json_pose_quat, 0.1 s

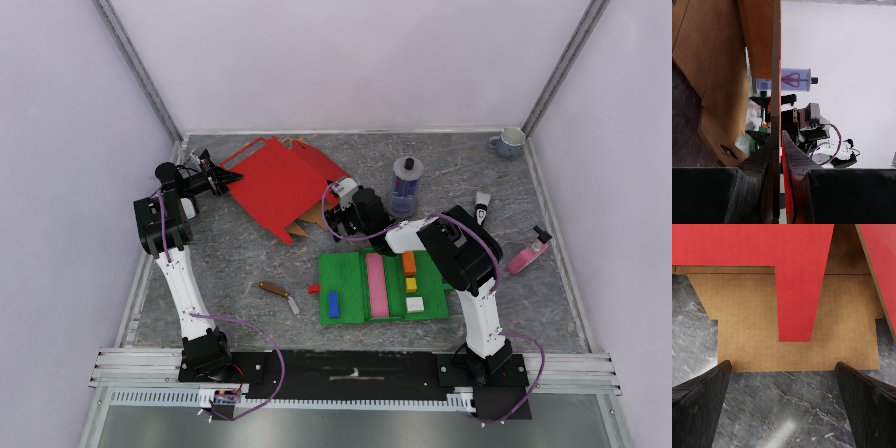R 412 27 23, 65 59 -48, 67 -74 0, 86. L 517 322 78, 47 -88 0, 4 2 100, 3. Camera -153 -5 970, 50 4 -87, 2 -100 -4
{"right": {"position": [0.412, 0.027, 0.023], "rotation": [0.184, -0.804, -0.308, -0.475], "gripper": 0.086}, "left": {"position": [0.517, 0.322, 0.078], "rotation": [0.688, 0.683, 0.187, 0.160], "gripper": 0.003}}

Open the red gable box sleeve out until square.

{"right": {"position": [0.411, 0.025, 0.022], "rotation": [0.181, -0.806, -0.308, -0.473]}, "left": {"position": [0.517, 0.323, 0.078], "rotation": [0.687, 0.684, 0.182, 0.165], "gripper": 0.000}}
